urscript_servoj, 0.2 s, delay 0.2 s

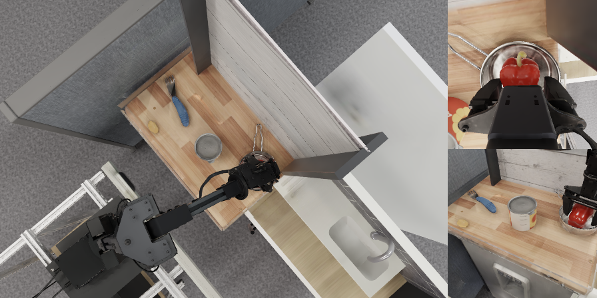R joints -14 29 8 1 54 -8, 345 -95 34, -2 1 -100, -12 -99 0, 56. Camera 287 -34 860, 4 4 -100, 78 -63 1
servoj([-0.2467, 0.5119, 0.1312, 0.0240, 0.9347, -0.1479])
rq_move(0)

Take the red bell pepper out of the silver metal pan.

servoj([-0.2374, 0.5173, 0.1268, 0.0262, 0.9372, -0.1474])
